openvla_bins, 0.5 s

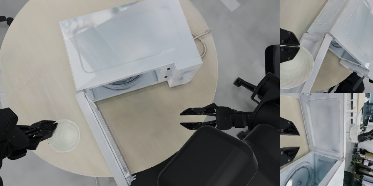R 151 84 883, -93 6 36, -3 -100 8, 26. L -270 103 796, 51 -22 83, 74 60 -30, 5. Camera 1097, 0 -23 -97

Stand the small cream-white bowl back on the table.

128 128 128 128 128 128 62 127 182 199 129 112 63 0
